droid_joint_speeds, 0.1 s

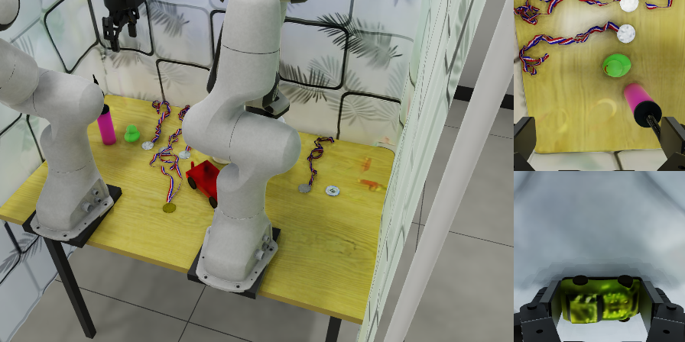R joints -5 15 16 -157 5 173 72, 387 -132 24, 3 9 -100, -94 35 1, 51. L joints 0 -40 -1 -153 1 112 45, 329 231 315, -2 2 -100, -100 1 2, 85. Camera -766 -518 1025, 69 23 -68, 32 -95 1

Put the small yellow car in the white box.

[-0.04, -0.09, 0.05, -0.02, 0.04, -0.07, -0.02, 0.88, 0.00, 0.00, 0.00, 0.00, 0.00, 0.00, 0.00, 0.00]
